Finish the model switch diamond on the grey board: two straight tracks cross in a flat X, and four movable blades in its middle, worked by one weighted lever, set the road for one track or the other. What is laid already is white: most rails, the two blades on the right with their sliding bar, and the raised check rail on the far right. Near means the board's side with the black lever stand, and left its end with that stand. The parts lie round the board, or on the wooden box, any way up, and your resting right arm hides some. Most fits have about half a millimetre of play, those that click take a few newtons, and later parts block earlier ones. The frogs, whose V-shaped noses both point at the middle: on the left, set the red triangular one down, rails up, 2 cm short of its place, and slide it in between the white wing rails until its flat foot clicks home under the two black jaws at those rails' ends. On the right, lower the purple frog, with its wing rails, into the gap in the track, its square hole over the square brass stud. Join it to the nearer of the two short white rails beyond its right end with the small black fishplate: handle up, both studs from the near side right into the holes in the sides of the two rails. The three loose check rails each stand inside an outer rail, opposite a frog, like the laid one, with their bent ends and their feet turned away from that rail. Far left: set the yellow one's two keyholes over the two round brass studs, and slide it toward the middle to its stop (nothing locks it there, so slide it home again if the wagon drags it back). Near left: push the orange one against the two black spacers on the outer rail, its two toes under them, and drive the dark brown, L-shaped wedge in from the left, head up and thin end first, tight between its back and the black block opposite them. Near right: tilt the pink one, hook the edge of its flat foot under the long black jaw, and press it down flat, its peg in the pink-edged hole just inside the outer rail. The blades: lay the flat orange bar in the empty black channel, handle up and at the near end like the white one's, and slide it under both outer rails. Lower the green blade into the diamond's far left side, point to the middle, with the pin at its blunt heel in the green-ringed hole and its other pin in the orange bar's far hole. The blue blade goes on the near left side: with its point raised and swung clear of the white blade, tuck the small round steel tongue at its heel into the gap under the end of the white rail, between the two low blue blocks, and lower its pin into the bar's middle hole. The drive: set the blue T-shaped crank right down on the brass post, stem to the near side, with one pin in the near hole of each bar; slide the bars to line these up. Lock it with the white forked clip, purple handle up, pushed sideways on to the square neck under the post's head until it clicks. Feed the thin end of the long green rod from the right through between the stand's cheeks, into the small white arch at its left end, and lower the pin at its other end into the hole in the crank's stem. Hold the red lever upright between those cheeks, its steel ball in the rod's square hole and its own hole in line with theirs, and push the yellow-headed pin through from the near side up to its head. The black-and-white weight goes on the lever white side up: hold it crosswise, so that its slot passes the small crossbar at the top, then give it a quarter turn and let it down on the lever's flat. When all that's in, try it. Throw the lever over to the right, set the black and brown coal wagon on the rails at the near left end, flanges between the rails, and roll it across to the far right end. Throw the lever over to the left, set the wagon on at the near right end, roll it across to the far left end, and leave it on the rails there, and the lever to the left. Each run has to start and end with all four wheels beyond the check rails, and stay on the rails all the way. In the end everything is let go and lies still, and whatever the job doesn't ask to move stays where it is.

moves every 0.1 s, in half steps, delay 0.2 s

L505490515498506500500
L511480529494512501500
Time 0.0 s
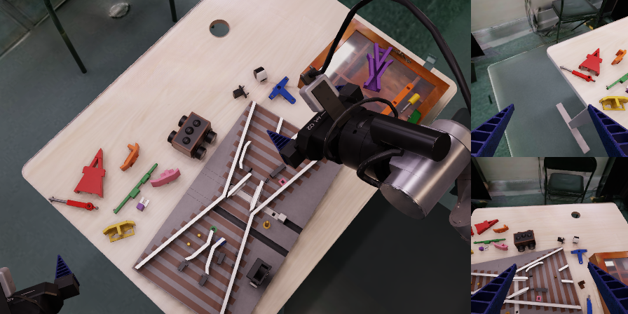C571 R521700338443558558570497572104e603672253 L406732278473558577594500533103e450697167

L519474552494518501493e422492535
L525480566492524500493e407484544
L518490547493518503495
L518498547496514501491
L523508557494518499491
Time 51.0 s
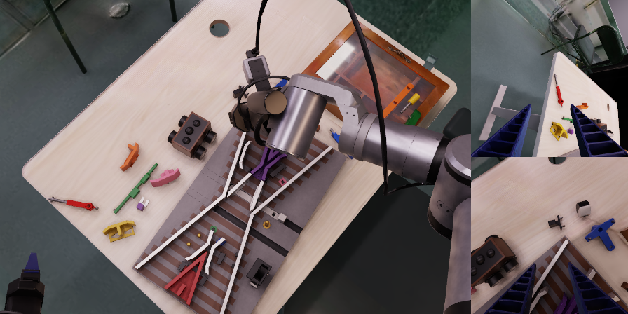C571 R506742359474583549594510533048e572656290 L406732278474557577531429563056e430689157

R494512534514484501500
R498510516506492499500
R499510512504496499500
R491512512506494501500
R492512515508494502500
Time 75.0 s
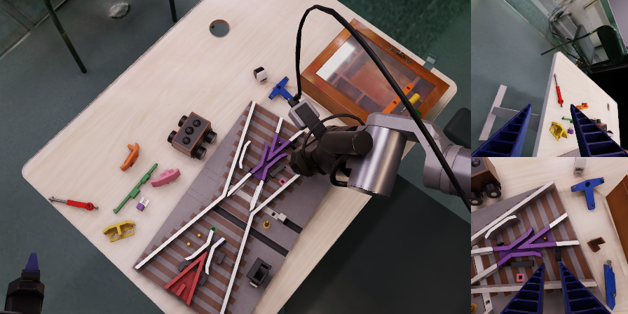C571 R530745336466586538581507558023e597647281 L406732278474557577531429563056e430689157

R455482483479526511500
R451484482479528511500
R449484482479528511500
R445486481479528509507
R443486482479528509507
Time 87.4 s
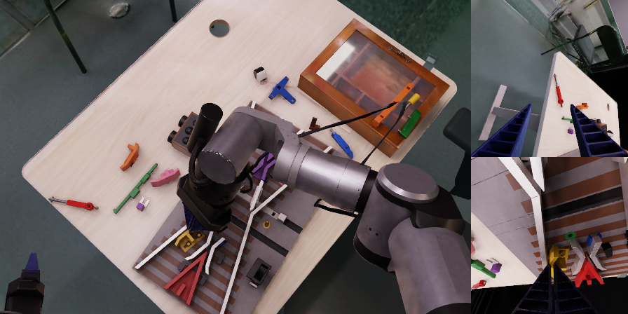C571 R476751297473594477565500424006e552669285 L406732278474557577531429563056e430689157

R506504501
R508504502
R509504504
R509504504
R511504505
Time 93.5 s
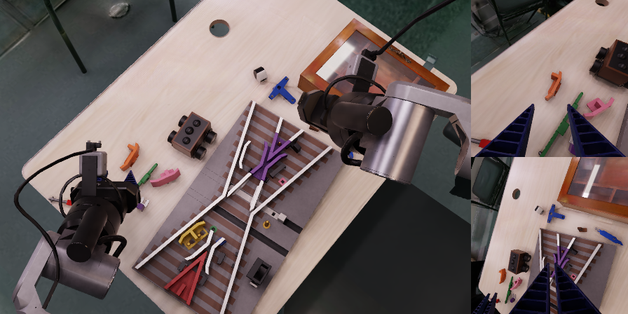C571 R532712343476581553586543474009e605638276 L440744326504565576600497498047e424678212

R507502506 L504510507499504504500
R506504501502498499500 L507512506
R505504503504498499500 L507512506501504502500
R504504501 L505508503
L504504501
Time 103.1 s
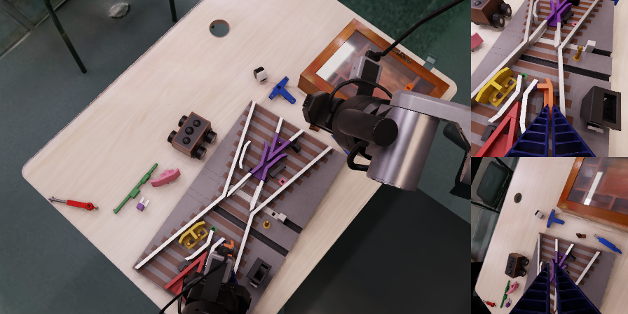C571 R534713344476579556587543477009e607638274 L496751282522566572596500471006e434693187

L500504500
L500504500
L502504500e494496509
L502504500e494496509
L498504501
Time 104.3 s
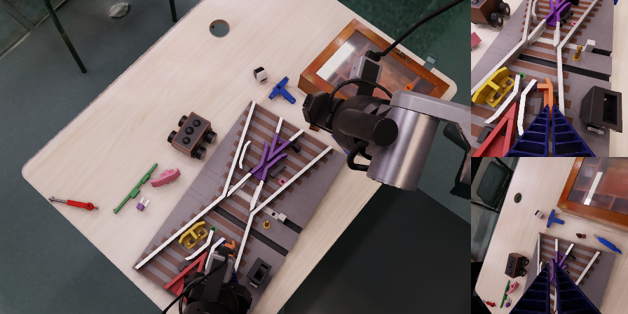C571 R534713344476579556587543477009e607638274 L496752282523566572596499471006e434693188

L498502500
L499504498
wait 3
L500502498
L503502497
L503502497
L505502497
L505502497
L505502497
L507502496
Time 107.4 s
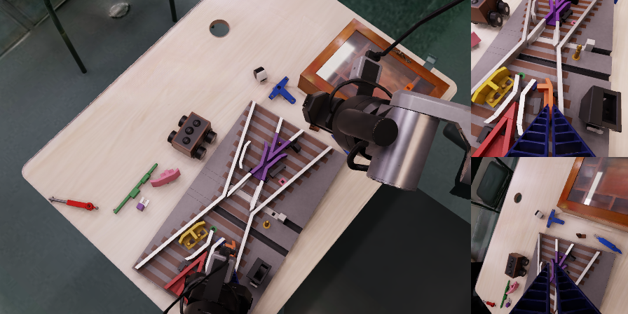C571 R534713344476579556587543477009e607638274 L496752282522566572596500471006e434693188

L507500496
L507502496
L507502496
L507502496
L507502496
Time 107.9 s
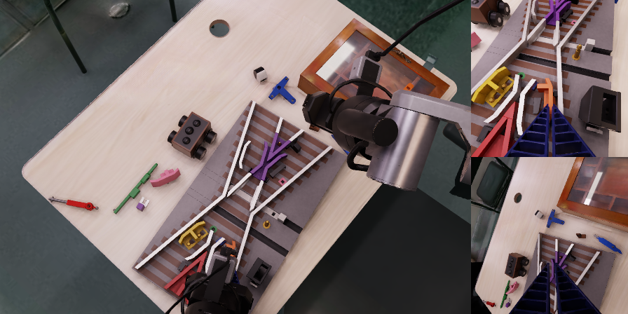C571 R534713344476579556587543477009e607638274 L496752282522566572596501471006e434693188

L507502496
L507502496
L507502496
L507502496
L507502496
L505502497
L502502499
L503502497500502498514
L503500497500502498508
L505500497
L509502496
L509502496
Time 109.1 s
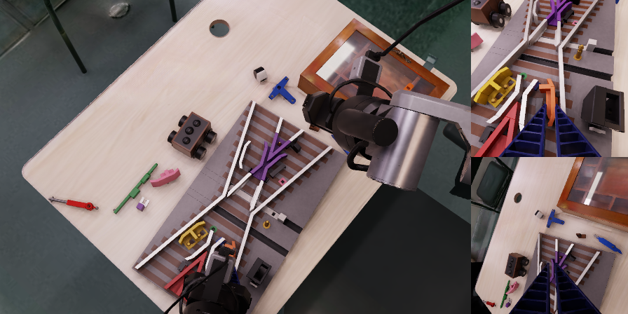C571 R534713344476579556587543477009e606638275 L496752282522566572596501471013e434693187

L509502496
R504498507492504490509 L505488481
R509496514486506480509 L500474465
R505500524487506478520 L495450470
R507514522487508478516 L487430487503502503500
R505514515489506485509 L490436498505502503500
R503522515491504487512 L488438505509504506500
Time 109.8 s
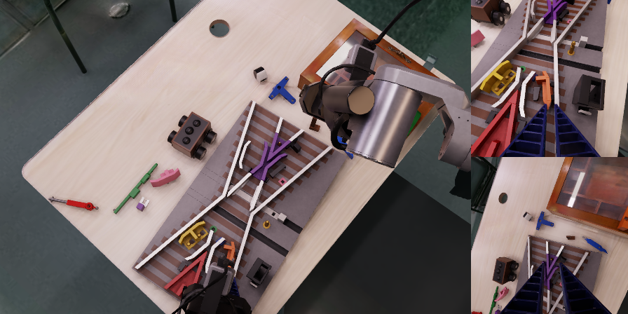C571 R537715347492587548591526469031e599641281 L495744276522567571595500470012e430692185

R506536516489506485511 L483430510512508509500
R506546516490506483507 L482420514514510510500
R505526512494504490500 L487446509511506507500
R503534507494504490500 L487448513512508509500e486492505
R504552509493504488500 L475440517513510513500
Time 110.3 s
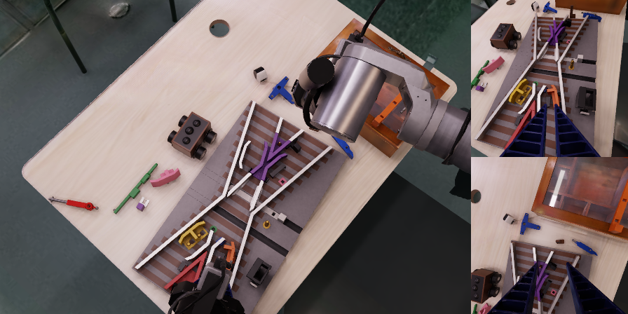C571 R538722350504591541592513463043e588648287 L492729277523562575593508465012e425689187

R501566506491504487500 L472426524517510514500
R504538507496504491500 L481450518512506509500
R501540504497502495500 L479456520512508509500
R503558507497502495500 L469450526517510516500
R501566502495500495500 L468444531519510517500
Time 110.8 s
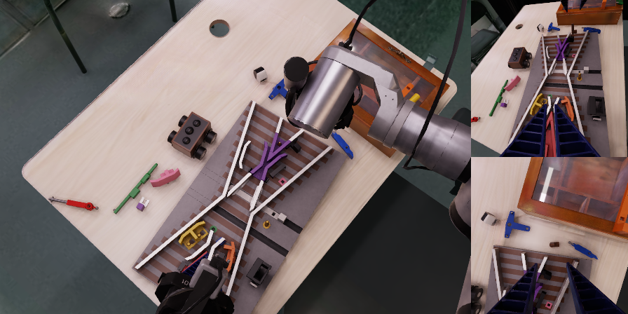C571 R539734352513592537591503460043e580654289 L487718280523557579588522459012e419685189

R500532502 L465450535520512519500
R499506504 L457452541525514523500
R497498503 L470466530517508514500e478482497
L468478529517508516500
R498498501 L465480537520510521500
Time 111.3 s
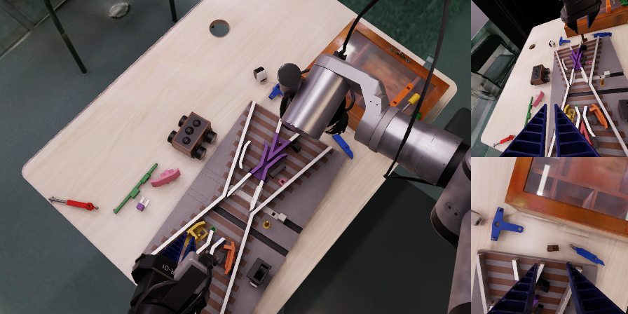C571 R540742352515593534591500459043e576657289 L478707288522547585579543456012e411678191

R498498501 L466486529514506518500
L476490525515506516500
L476494525519508517500
L474500523515506516500
L483500512508504510500
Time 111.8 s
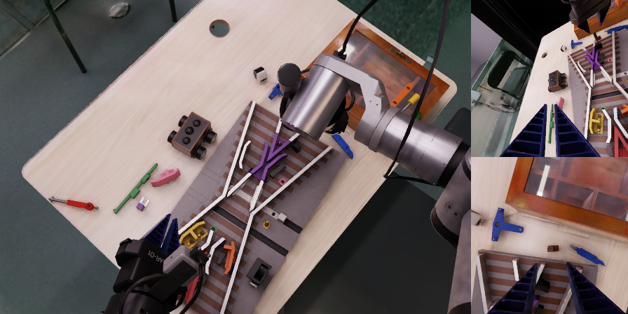C571 R540742352515593534591500460043e576657289 L472704295522537590568560458012e408675190

L487500509508502510500
L489502512508502510500
L491508510506504508500
L491502510508504508500
L490504508506502508500
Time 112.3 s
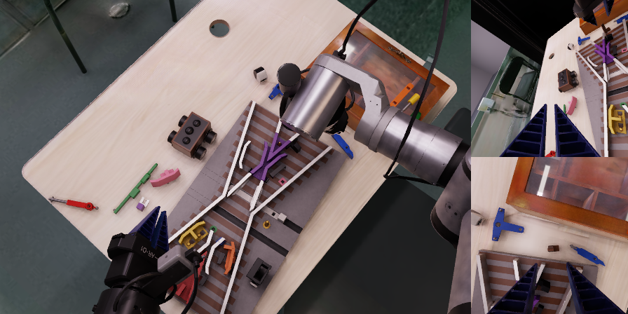C571 R540742352515593534592500460043e576657289 L468705298522533592561568461012e407675188

L490504508506502508500
L492502508507502506500
L497500505
L500496502
L501492502
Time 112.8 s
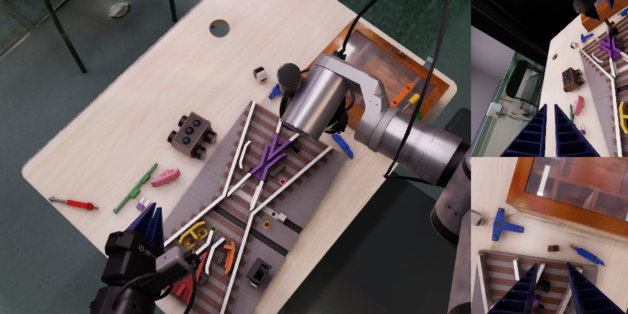C571 R540742352515593534592500460043e576657289 L466708299521531593557573463012e408676187

L500494502
L499494504
L501492502
L500494502
L500496502
hold
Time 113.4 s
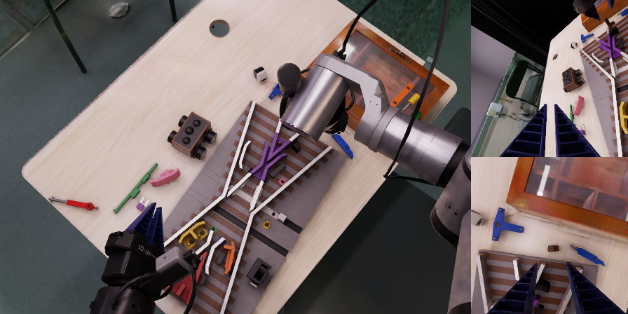C571 R540742352515593534592500460043e576657289 L466707299521530593557573463012e408676187

hold
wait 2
R501508504500500500481
R501514506498498500481
R503520507498496501489
R503520507
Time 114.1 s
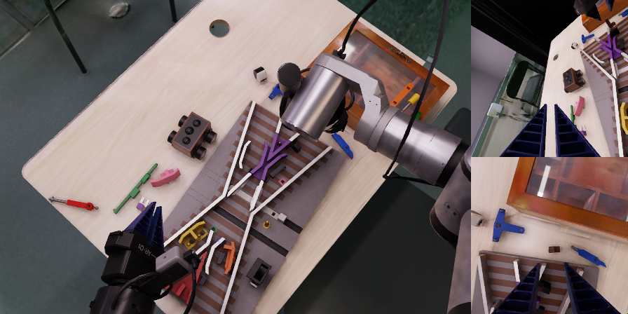C571 R540744353514593535592500461026e575658289 L466707299521530593557573463012e408676187

R504514501498500501500
R504516499496498501500
R503520503
R505520505496498501500
R503516505
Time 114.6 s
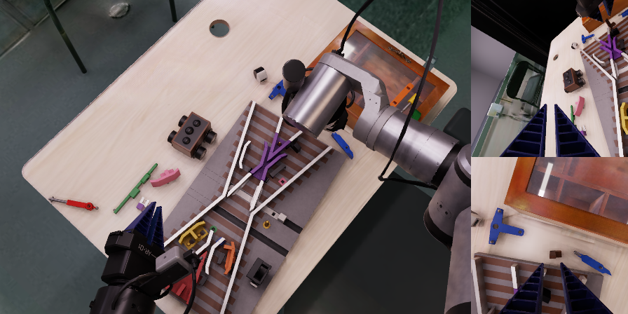C571 R540747355513593534593501463026e573659289 L466707300521530593557573463012e408676187

R503514505498498501500
R500514502
R501514502
R500510500
R500508500
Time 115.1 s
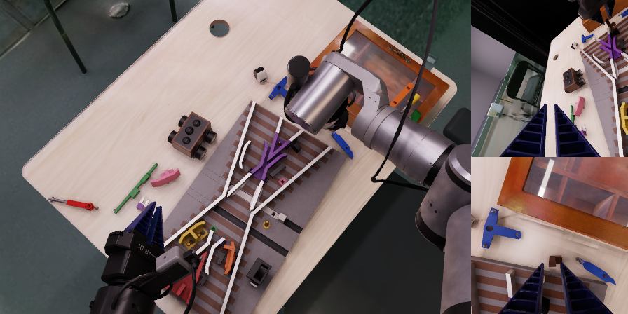C571 R541751356511594532594501465026e571660289 L466707300521530593557573463012e408676187

R500506500
R500504498500500500474
R500502498500500500474
R500502498498500500487
R502502499498502500491
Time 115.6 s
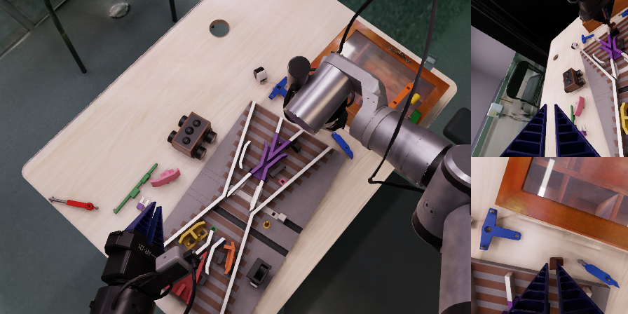C571 R540751356511594532594501465010e570660289 L466707300521530593557573463012e408676187

R500502498500502500491
R500502498500500500491
hold
hold
hold
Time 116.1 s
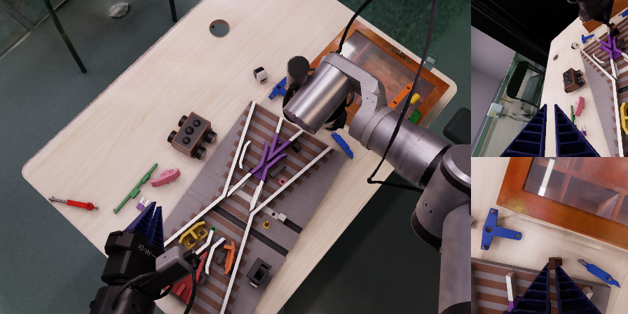C571 R540752356511594532594501465010e570660289 L466707300521530593557573463012e408676187

hold
R502480499 L501500502500500500528
R500458498 L501502504500500500528
R490438498499504506491 L503506513500500500517
R481430493496510509491 L506508520
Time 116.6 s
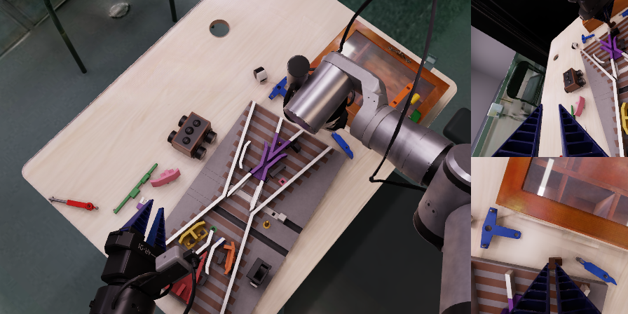C571 R541748356512594532593500464010e572659289 L466707300521530593557573463038e408676188

R480438497498508508491 L506506518
R475440494497514514491 L504504509
R470436487491522520491
R477446494494516515491
R471450491494516515491
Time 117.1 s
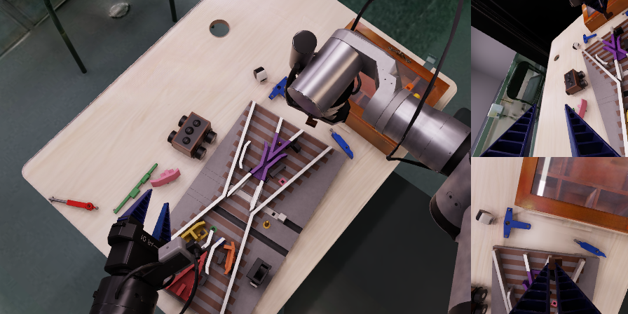C571 R536733352505597525588508452010e576653290 L467707303521530593557574464040e409677190

R461448481489522520491
R471454491494518515491
R468458488493518513491
R457456475488522518491
R464464487492516515491
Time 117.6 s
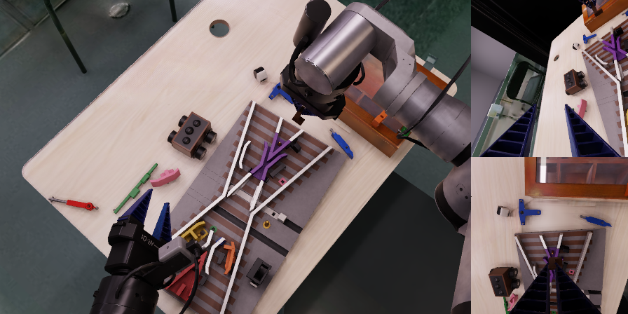C571 R528722347495599516575514435010e577650291 L467708303521530593557574464040e409677190

R464468485491516512491
R453464474486524517491
R459470484490516514491
R461474481489516512491
R448470469484524515491
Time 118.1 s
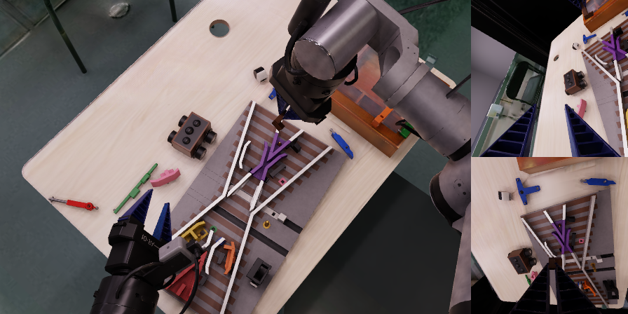C571 R519715343485599508563516424010e575649292 L467708303521530593557573464040e409677190

R460476480491514512491
R460480480489514512491
R447478471482524514491
R460484480487516509491
R461486481487516509491
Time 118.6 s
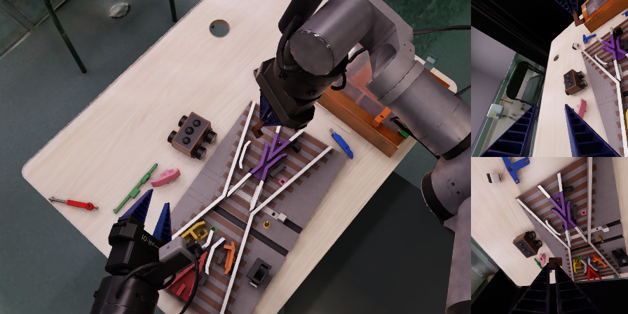C571 R508710335475597498545510411010e573650293 L467708303521530593557573464040e409677190

R447484471480524514491
R437484462478526515491
R438488465476526515491
R442494466476524515491e488510499
R446496469474526512491e490510498
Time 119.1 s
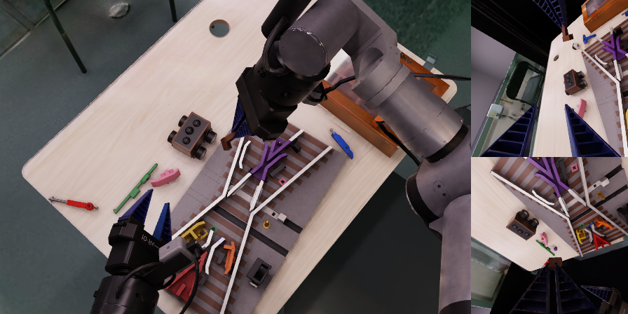C571 R495706328464592488526498403010e569653292 L467708303521530593557573464040e409677190

R452502470473526510491
R450504470473524510491
R471502483484514506491
R477502486484512506491
R473502485480518506491
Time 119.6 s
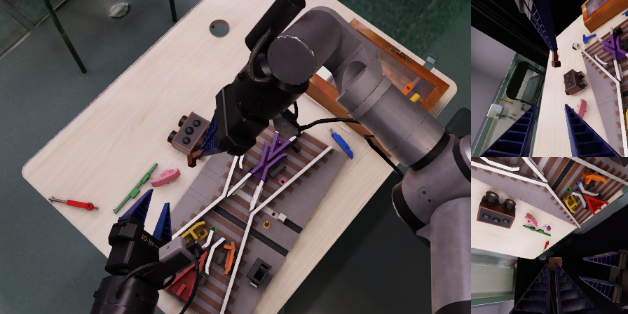C571 R483707320453585477507478403010e566657291 L467708303521530593557573464040e409677190

R473506485482516506491
R480504489488510505491
R483506492491508504491
R485504492491506502491
R487504495491506502491
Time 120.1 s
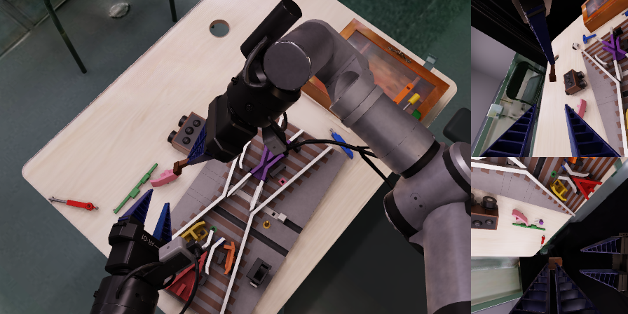C571 R478708317447580472498466406010e564660290 L467708303521530593557573464040e409677190

R487504495493506503491
R485502494493506503491
R487504493493504503491
R493502496
hold
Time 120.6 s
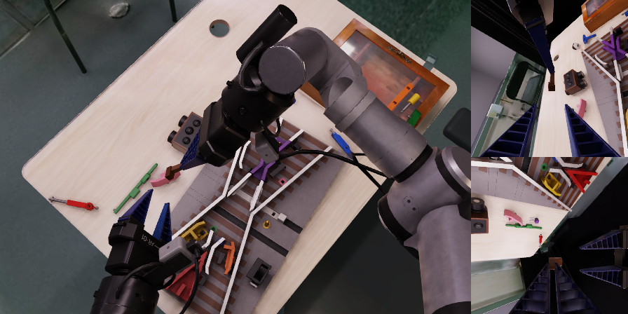C571 R475709315444577469494460409010e563662290 L467708303521530593557573464040e409677190

hold
hold
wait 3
L501502506500500500482
L503506513500500502482
L504506517498500501489
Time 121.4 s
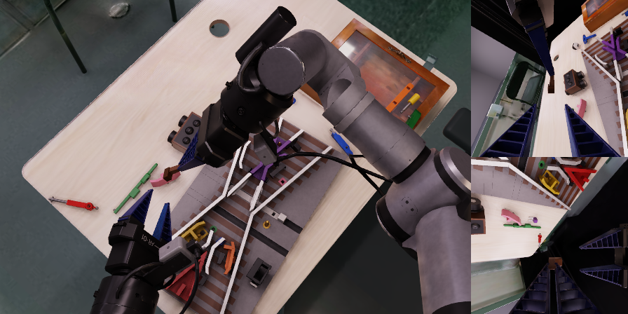C571 R474710315444577469494459409010e562662289 L467708304521530593557573464034e409677191

L501504513
L499502514
L501506515
L504506517
L501506513
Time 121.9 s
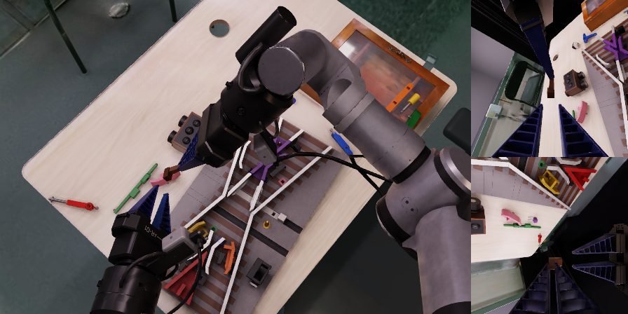C571 R474709315444577469494459409010e562662289 L468709307521531593557573463023e411677194

L501504513
L501504513
L503504513
L503504513
L503504513
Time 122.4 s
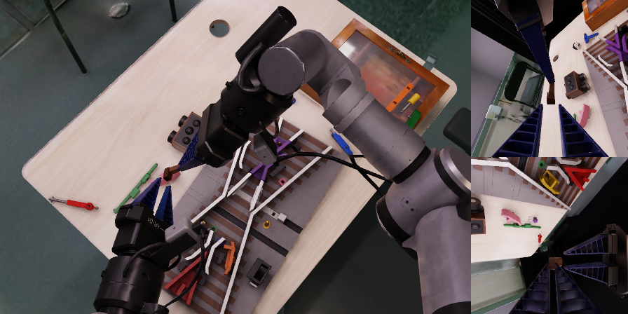C571 R474709315444577469494459409010e562662289 L468710311521531593556574463023e412677197

L503504513
L502504511
L501502504500500500476
L500500500500500500476
L500500500500500500489
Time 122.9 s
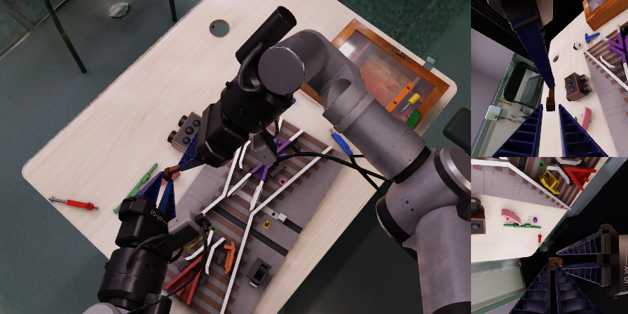C571 R474709315444577469494459409010e562662289 L469711313521531593556574463011e414678199

L498500500500500500489
L500500500500500498489
hold
hold
hold
hold
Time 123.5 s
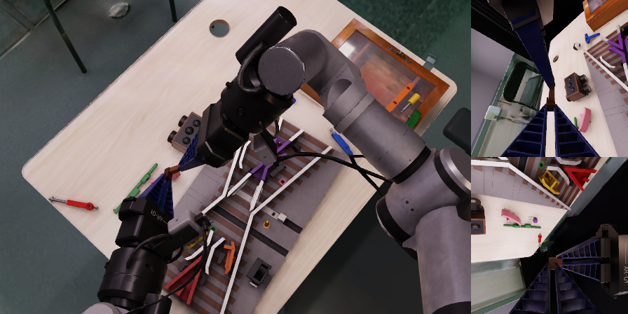C571 R474710315444577469494459409010e562662289 L469711313521531593557573463011e414678199

R498500500500500500514
R498500500500500500509
R500500500500500500506
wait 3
R511484507
R521470513
R534452522
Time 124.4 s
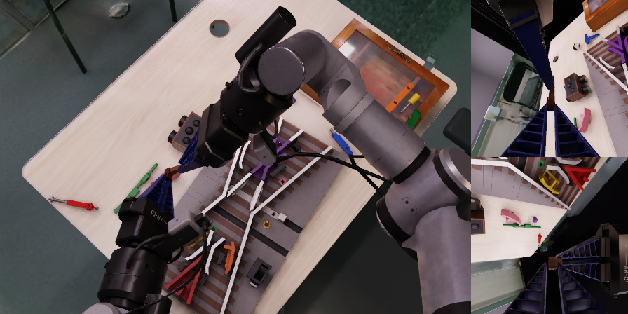C571 R475709315444577469494458409018e563661290 L469711313521531593557573463011e414678199

R540446522
R530458520
R530468520513498499500
R540470522524496495500
R550476524532494493500 L502492490490498498490
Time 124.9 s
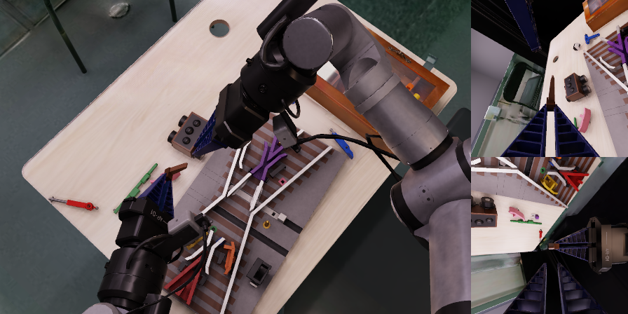C571 R483698320444578471495461408018e569656291 L469711313521531593557573463011e413677199

R546486521534492494500 L507484479479496493490
R550492522535492492500 L517476473474496490490
R552494525535492492500 L520482470470494489490
R556498526535492490500 L518488467470492489490
R558500526533492489500 L517488465472490489490
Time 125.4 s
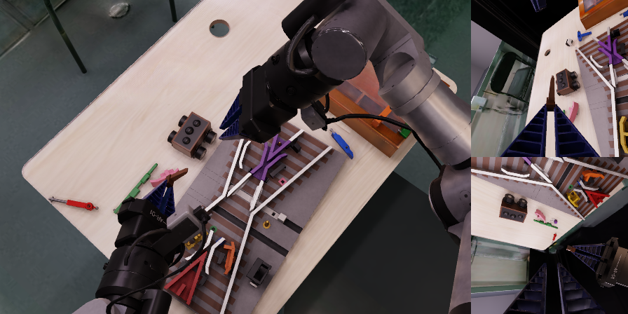C571 R495694326450586493499491400018e580652289 L471710308520547586565560452011e411672204

R559502526533490489500 L519492461470490489490
R561506527534490487500 L524494460470490489490
R562512525534492487500 L522500458471488491490
R562514525534492487500 L523506454471488493490
R560520525532492485500 L526512453469486493490
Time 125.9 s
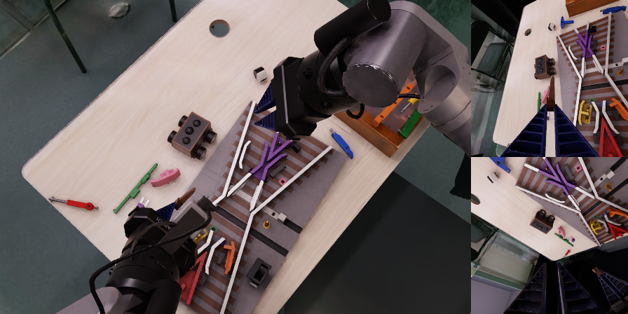C571 R510695333459590517508522403018e593648283 L475710297517568571575538446011e412668212

R558522524532492485500 L523516456471486493490e534516522
R555528521532490485500 L521524456471484493490e535518519
R555532521531490483500 L519534453469482493490
R549538518529492482500 L521540456468484495490
R543542516531492483500 L518544457470482497490
